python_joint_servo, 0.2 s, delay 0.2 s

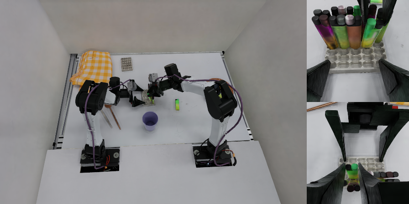R joints 29 112 72 -4 -57 -44, 336 34 97, -9 92 -37, 99 11 4, 22. L joints -12 122 48 45 70 28, 361 74 27, 10 -98 -17, -99 -10 0, 90. Camera -153 38 917, 47 -3 -88, -4 -100 2
right.servo_j([0.514, 1.959, 1.252, -0.076, -0.993, -0.761])
right.gripper.move(0.022)
left.servo_j([-0.208, 2.127, 0.846, 0.783, 1.228, 0.485])
left.gripper.move(0.090)

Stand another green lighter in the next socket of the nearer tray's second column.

right.servo_j([0.514, 1.959, 1.250, -0.074, -0.994, -0.761])
right.gripper.move(0.035)
left.servo_j([-0.213, 2.132, 0.840, 0.745, 1.198, 0.503])
